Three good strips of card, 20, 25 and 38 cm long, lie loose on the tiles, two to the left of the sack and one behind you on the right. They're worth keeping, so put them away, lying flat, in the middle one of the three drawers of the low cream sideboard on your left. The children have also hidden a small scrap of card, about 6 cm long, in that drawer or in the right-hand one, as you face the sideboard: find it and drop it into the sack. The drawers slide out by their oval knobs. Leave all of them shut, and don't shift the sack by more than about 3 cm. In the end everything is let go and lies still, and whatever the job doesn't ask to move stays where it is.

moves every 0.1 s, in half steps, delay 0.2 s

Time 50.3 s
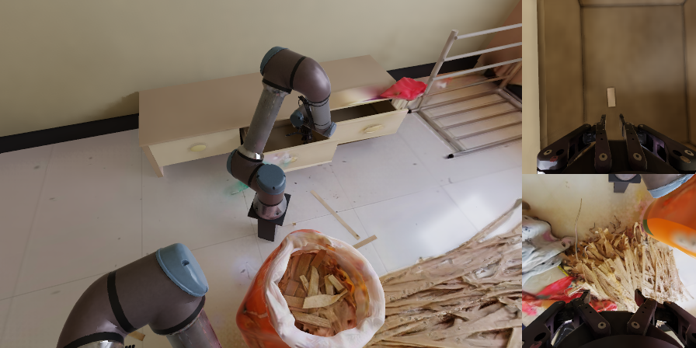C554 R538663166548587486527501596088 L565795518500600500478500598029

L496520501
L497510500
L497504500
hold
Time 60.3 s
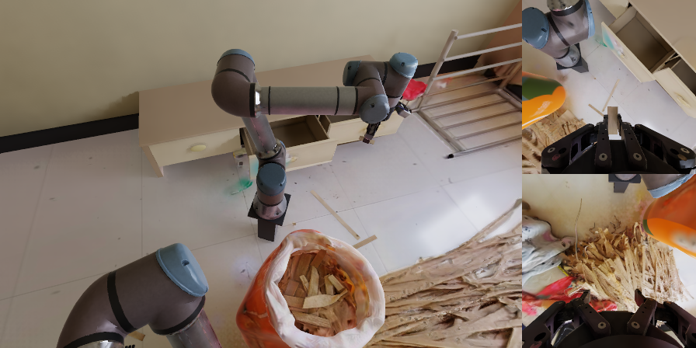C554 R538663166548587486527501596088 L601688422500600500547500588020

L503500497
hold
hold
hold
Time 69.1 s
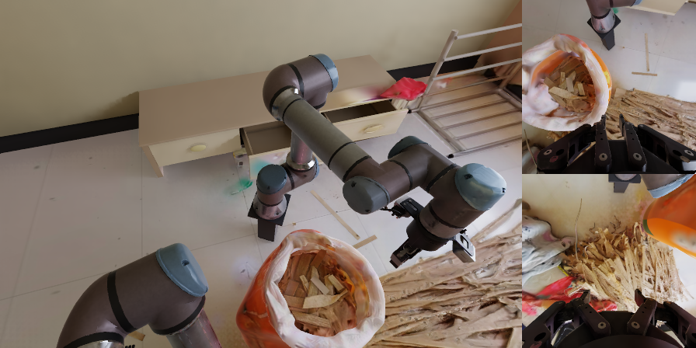C554 R538663166548587486527501596088 L592682302493599487586512550029

L676736558503500495500
L642694554
L653730587503500495500
L609672571
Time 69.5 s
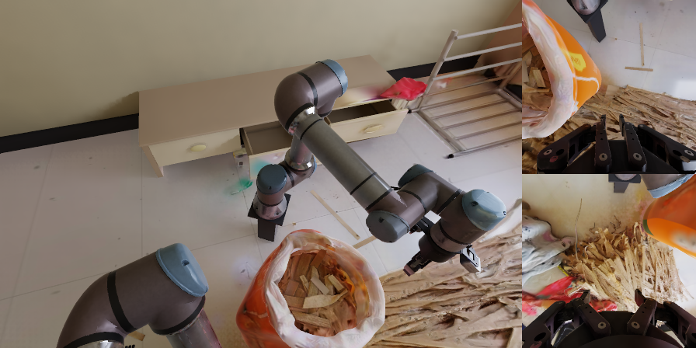C554 R538663166548587486527501596088 L609702304495599488586510551029

L620710606503500495500
L586660587
L598704626505500496500
L571658602
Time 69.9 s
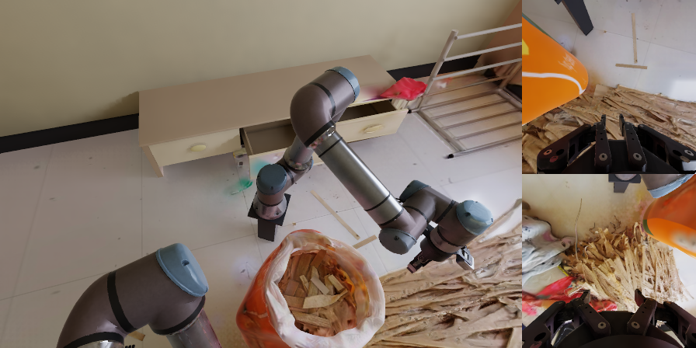C554 R538663166548587486527501596088 L628729314497599489586508551029

L575702645
L554656616
L552696662503500497500
L538726701505500496500
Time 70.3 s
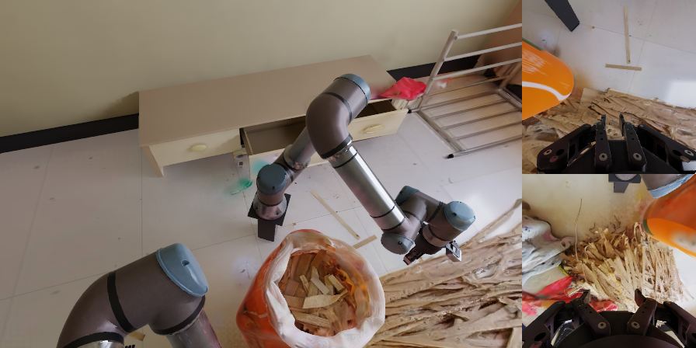C554 R538663166548587486527501596088 L638751328499600491586506551029

L525688670505500496500
L506708704506500498500
L497652652
L477672684506500498500
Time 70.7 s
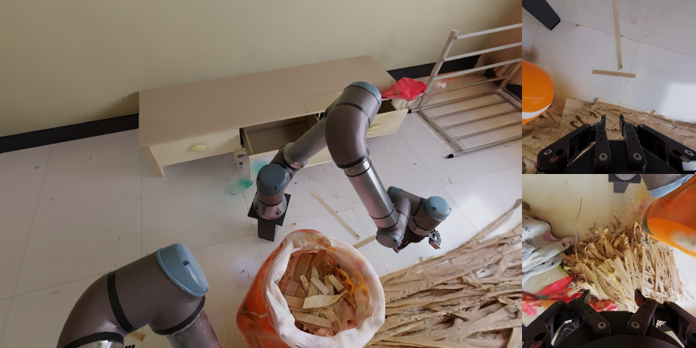C554 R538663166548587486527501596088 L644775348500600492586504551029

L452684707506500498500
L456650670
L431658691506500501500
L409654695
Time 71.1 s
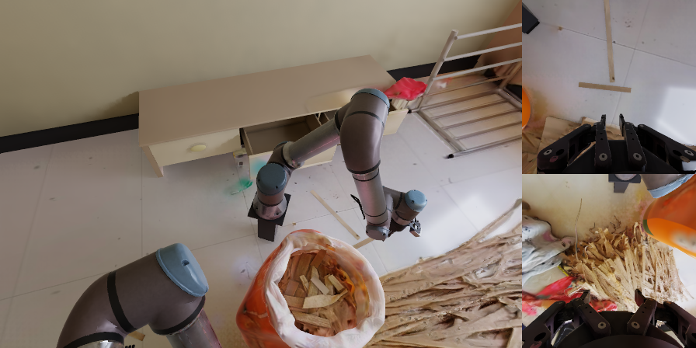C554 R538663166548587486527501596088 L643793366501600494586502551029

L422620654
L403620662506500501500
L389612658
L374610659
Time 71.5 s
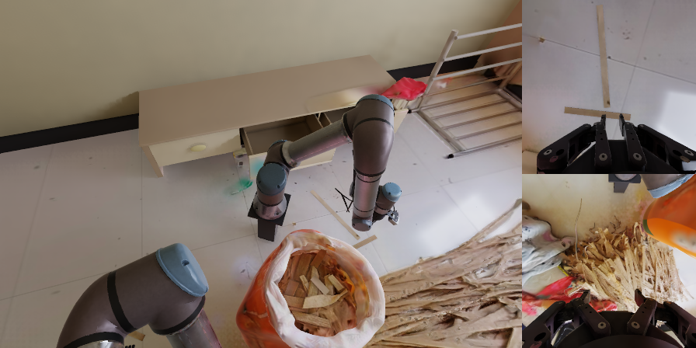C554 R538663166548587486527501596088 L634813391501600496586501551029

L365602651506500501500
L369586633
L381570610
L400552587
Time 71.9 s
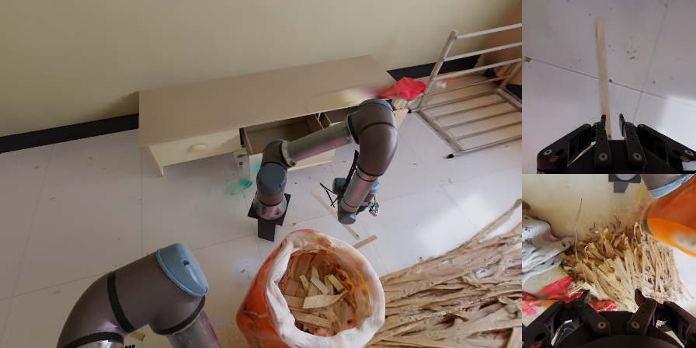C554 R538663166548587486527501596088 L620826410501600498586500551029

L426536561
L451522538
L471512521
L485506510
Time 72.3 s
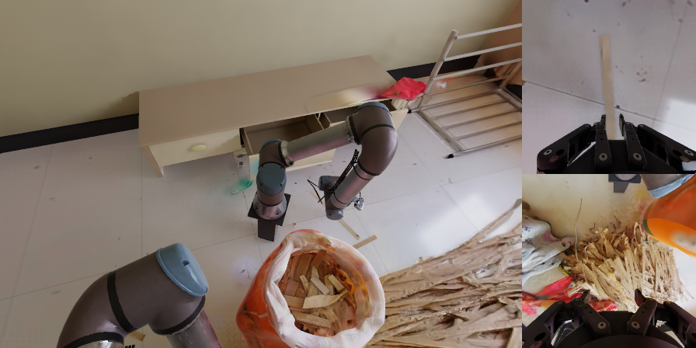C554 R538663166548587486527501596088 L608833421501600499586500551029

L491502505
L496502501
hold
hold
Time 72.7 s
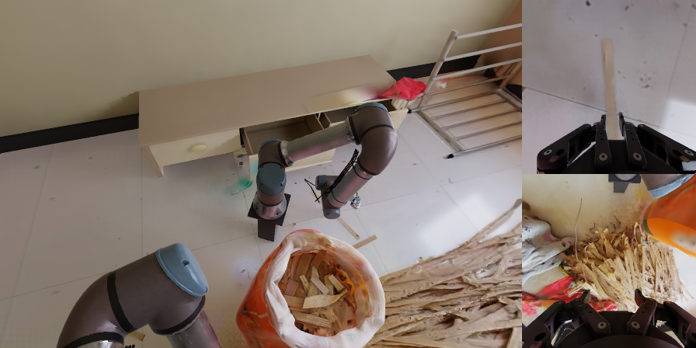C554 R538663166548587486527501596088 L605835423501600500586500551029

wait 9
L501504502501498502500
L501510502
L501516502501496502500
L500520500
L497522500500496500500
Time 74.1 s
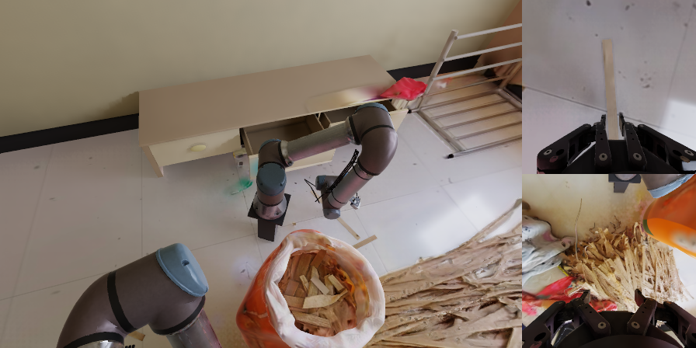C554 R538663166548587486527501596088 L606835423500600500586500552029

L497522500
L497520500500496500500
L497518500
L497518500
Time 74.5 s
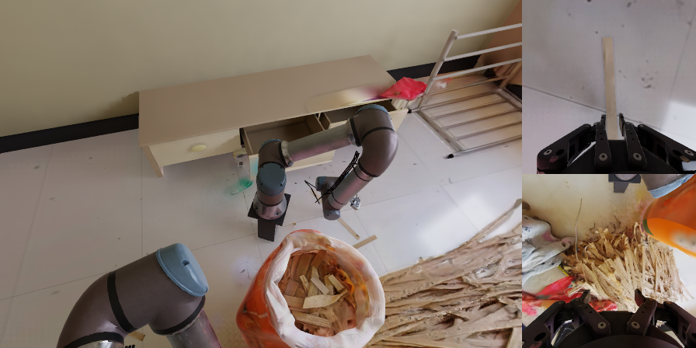C554 R538663166548587486527501596088 L606837423500600500585500553029

L497516500500496500500
L497514500
L497514500
L497512500
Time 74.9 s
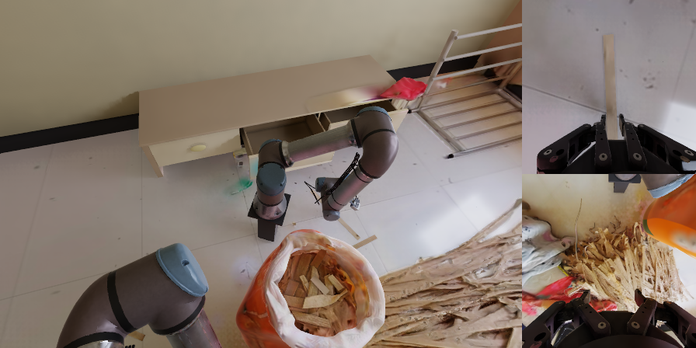C554 R538663166548587486527501596088 L606839423501600500584500554029

L497510500
L496510501
L496510501
L496510501
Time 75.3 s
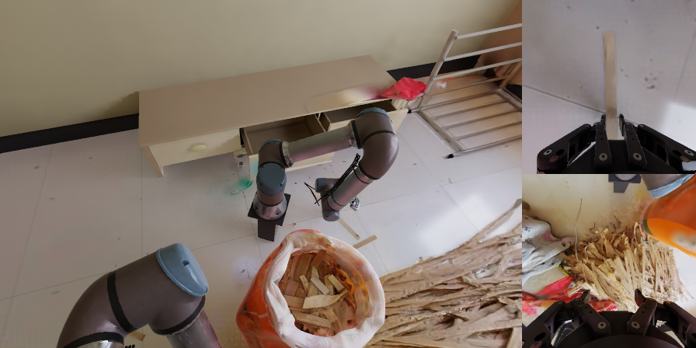C554 R538663166548587486527501596088 L606840423501600500584499555029

L496510501
L497512500
L497512500
L497510500
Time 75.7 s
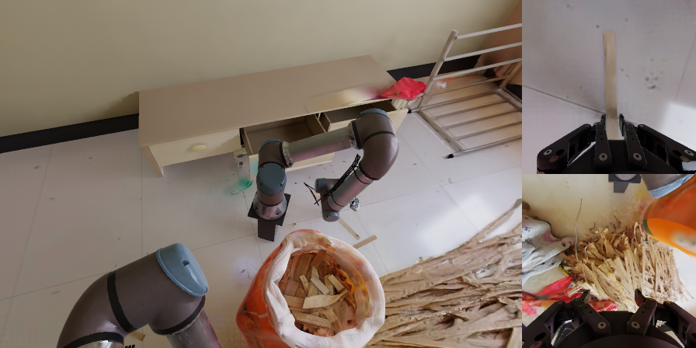C554 R538663166548587486527501596088 L606841423501600500584499555029

L496508501
L496508501
L496506501
L497506500
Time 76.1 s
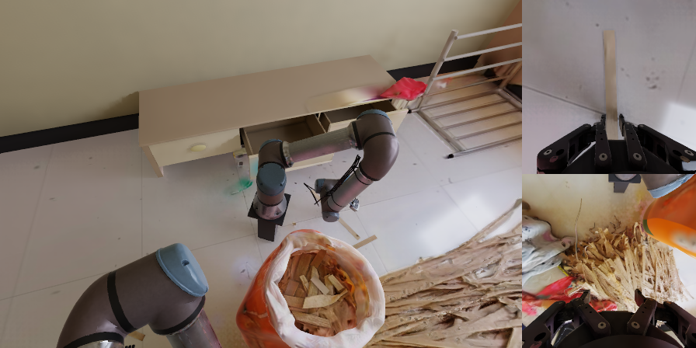C554 R538663166548587486527501596088 L606842423501600500584499555029

L497504500
hold
hold
hold
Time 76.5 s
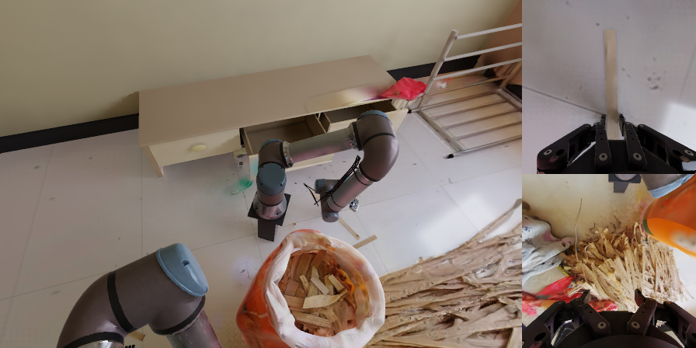C554 R538663166548587486527501596088 L606842423501600500584500555029

hold
hold
L501500502
L501500502
L501502502
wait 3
L498502501
L497502500
L499502498
L500502500
hold
L502502499
hold
hold
L500500500
hold
L500498500
L498496501
L498494501
L497492500
L497490500
L500492500
L500492500
L500494500
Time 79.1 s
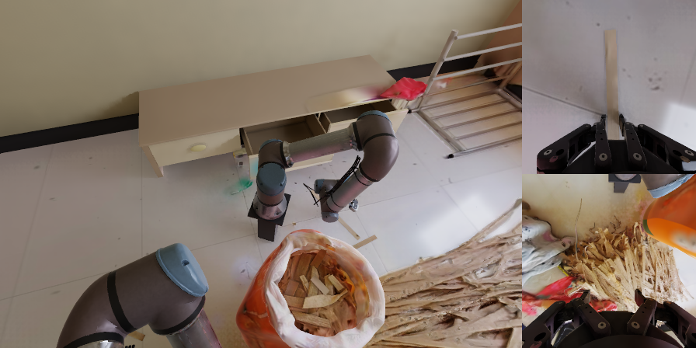C554 R538663166548587486527501596088 L605843423500600500584500555029

L500496500
hold
hold
hold
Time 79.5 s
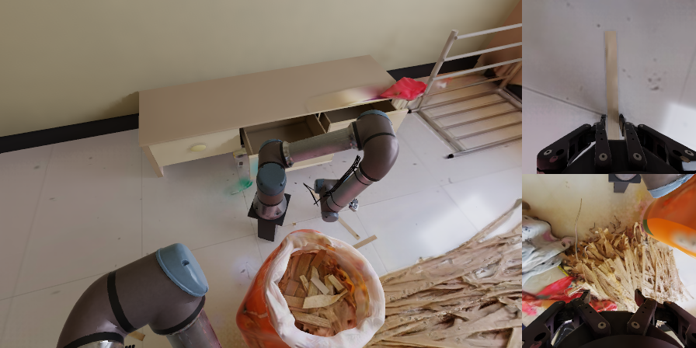C554 R538663166548587486527501596088 L605842423500600500584500555029

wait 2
L503502500
L503504500
L504504502
L504504502
L501506502
L500506500
L498506501
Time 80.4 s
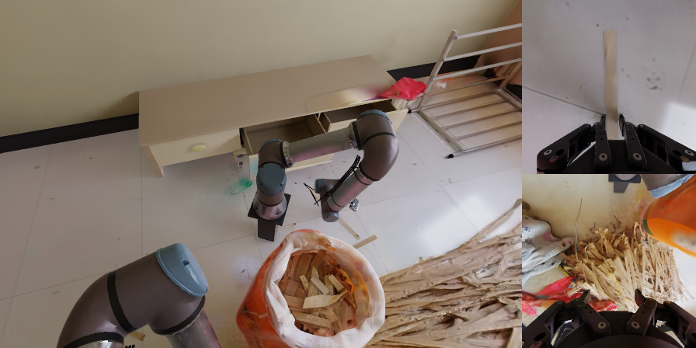C554 R538663166548587486527501596088 L606842423501600500584499555029

L497506500
L498504501
L500504500
hold
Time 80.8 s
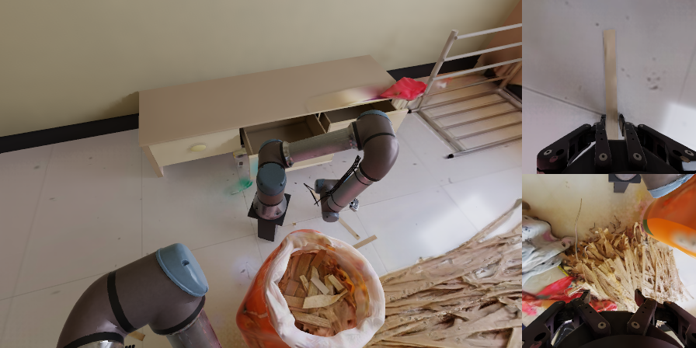C554 R538663166548587486527501596088 L606843424501600500584500555029

hold
hold
hold
hold
L500496500
L500494500
L500496500
L500498500
L500500500
hold
hold
hold
hold
hold
L500498500
L500494500
L500496500
L500498500
L502500499
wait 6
L500498500
L500494500
L500496500
L500498500
L500500500
hold
hold
hold
hold
L500500500500498500471
L500500500500498500471
L500500500500498500471
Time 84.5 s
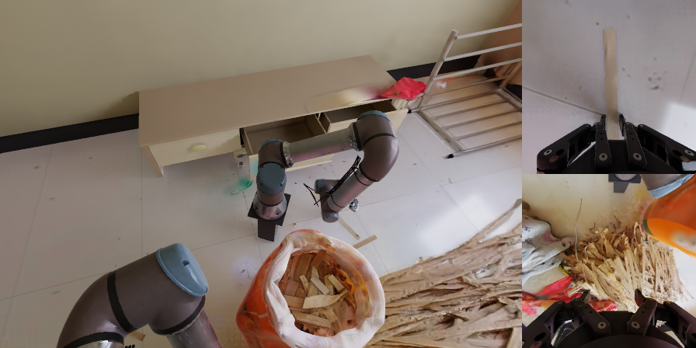C554 R538663166548587486527501596087 L606843423501600500584500555029

hold
L500500500500500500477
L500500500500500500477
L500500500500500500477
